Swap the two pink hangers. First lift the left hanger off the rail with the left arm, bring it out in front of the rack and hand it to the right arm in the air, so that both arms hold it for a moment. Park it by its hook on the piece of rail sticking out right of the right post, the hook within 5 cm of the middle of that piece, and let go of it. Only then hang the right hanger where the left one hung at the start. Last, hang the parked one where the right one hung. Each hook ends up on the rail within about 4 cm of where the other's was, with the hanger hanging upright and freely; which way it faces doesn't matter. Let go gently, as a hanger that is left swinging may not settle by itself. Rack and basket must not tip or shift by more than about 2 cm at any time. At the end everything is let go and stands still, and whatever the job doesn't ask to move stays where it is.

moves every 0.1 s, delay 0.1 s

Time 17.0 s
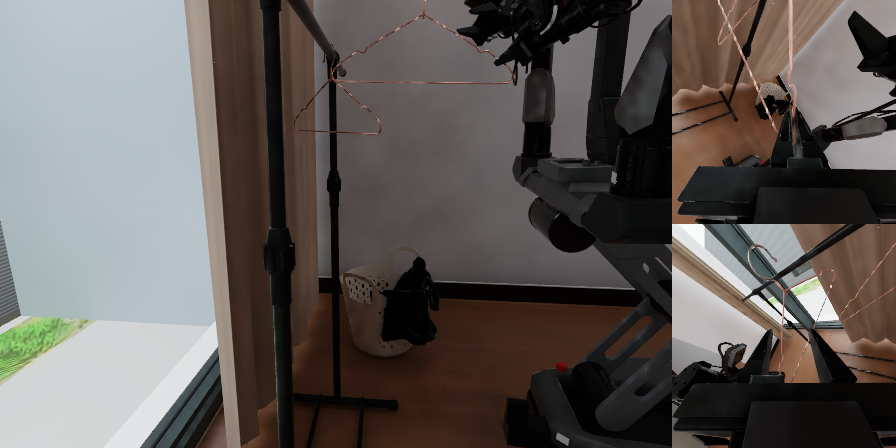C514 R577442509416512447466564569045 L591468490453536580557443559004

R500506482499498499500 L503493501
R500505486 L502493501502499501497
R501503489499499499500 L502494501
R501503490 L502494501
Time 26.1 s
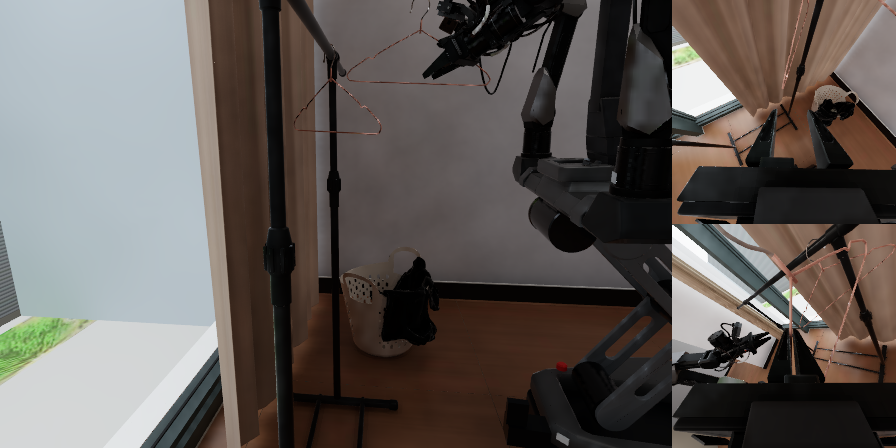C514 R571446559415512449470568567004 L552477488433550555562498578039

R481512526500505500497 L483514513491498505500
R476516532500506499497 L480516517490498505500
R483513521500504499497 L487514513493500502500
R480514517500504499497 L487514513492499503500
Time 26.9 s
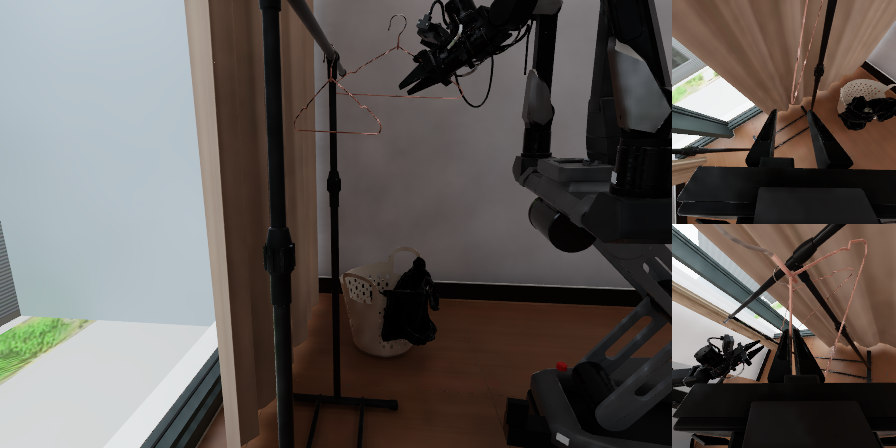C514 R557454572411512457476568569004 L541483498424550542558522579039

R471512516500506500497 L488513512492499504500
R465514518500506500497 L486513516491499504500
R475514513500504499497 L491513511494499502500
R475514513500504499497 L495511508496500501500
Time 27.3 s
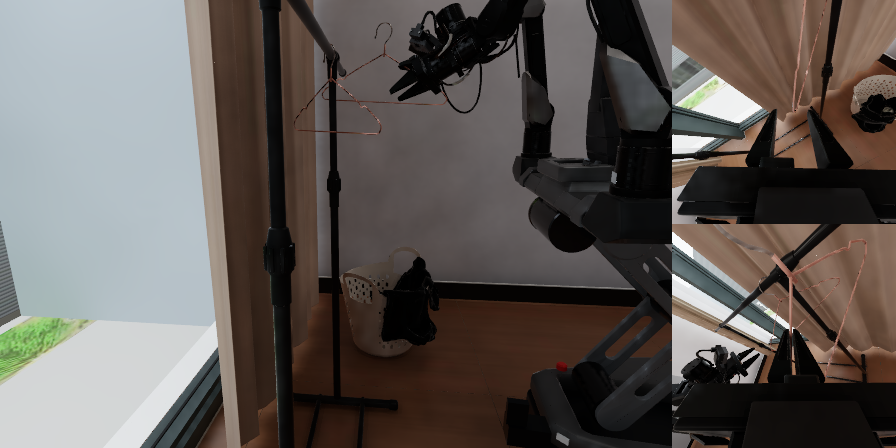C514 R546460577408513463481568571004 L536485503421549536555532577039

R471513516500505500497 L496509504496499501500
R467513518500506501497 L495507504496499501500
R475513513500505500497 L496506504
R480512511500504499497 L498505502
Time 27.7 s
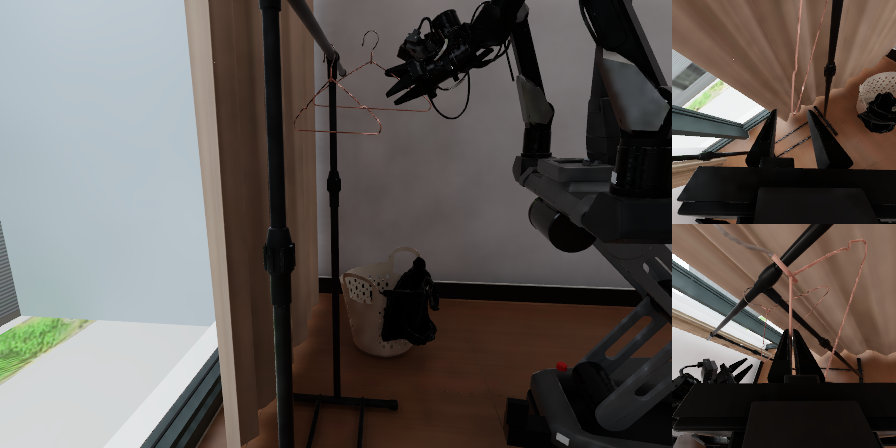C514 R536464582406513469485568572004 L534487505420549534554536576039

R482508510499503500497 L500505500
R483506510499503501497 L500504499
R485507509500503500497 L500504499
R488506508 L500504499
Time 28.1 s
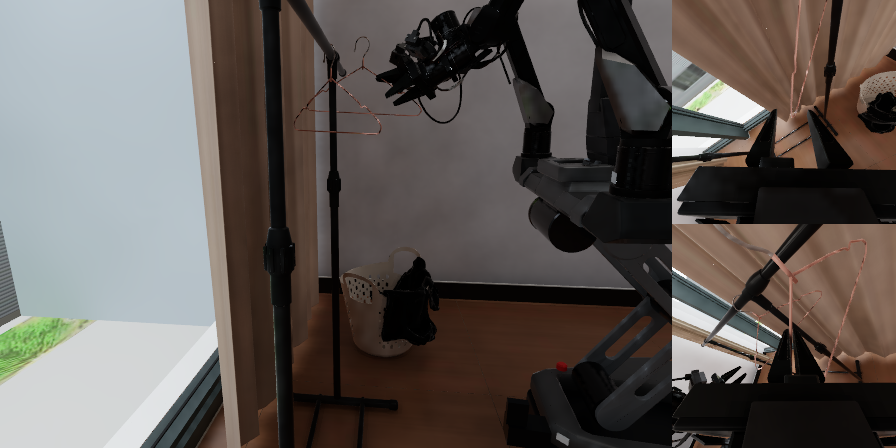C514 R531466584405512471487568572004 L534487505420549534554536576039

R490504507500502500497 L500504499
R494502505 L500504499
R494502504 L500504499
R493502505500502500497 L500503499
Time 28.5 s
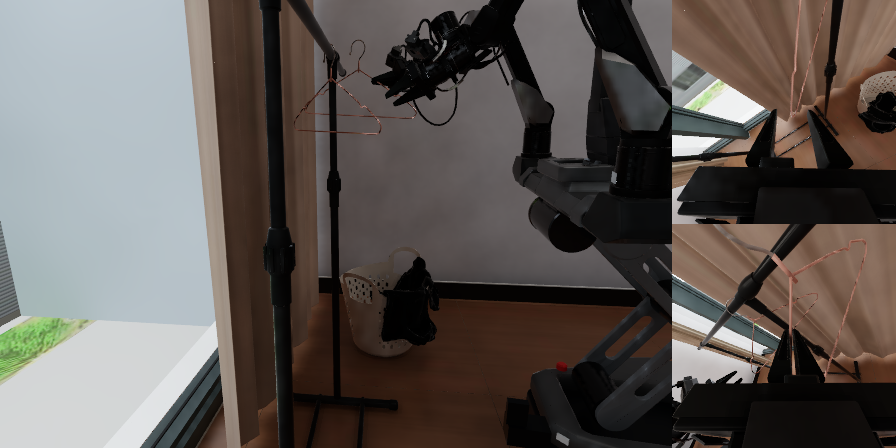C514 R528467586405513472488568572004 L534487505420549534554536576039

R492503506
R493503505500502500497
R495502504
R497501503
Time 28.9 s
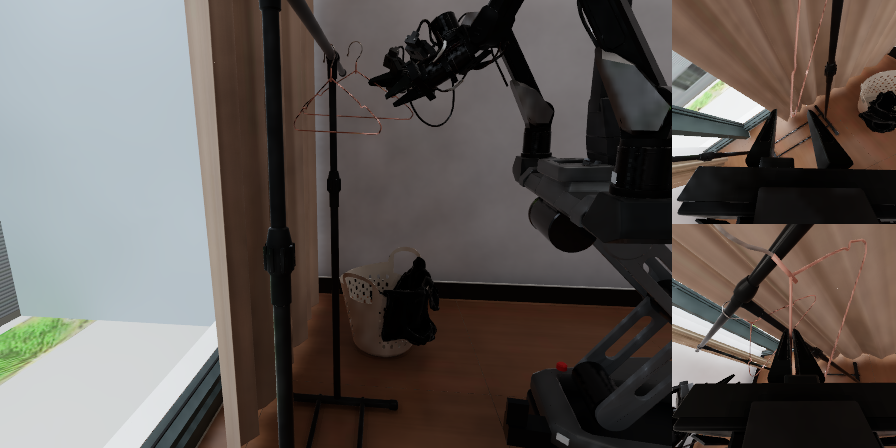C514 R526468587404513474489568572004 L534487505420549534554536576039

R499499502
R499499502
R499499502
R499499502
R499498502
R499498502
R499499502
hold
hold
hold
R500499502
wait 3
R496499503
R492499506
R486500510499501500497
